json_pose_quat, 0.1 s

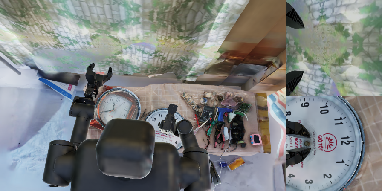R 246 -178 34, 0 0 -100, -28 -96 -1, 23. L 587 220 223, 96 -16 -23, -16 -99 1, 94. Camera 2 -45 1420, 32 1 -95, 6 -100 1
{"right": {"position": [0.246, -0.178, 0.034], "rotation": [0.003, -0.990, 0.140, -0.002], "gripper": 0.023}, "left": {"position": [0.587, 0.220, 0.223], "rotation": [0.052, 0.783, -0.061, 0.617], "gripper": 0.094}}

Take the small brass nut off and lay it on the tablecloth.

{"right": {"position": [0.245, -0.179, 0.034], "gripper": 0.002}}
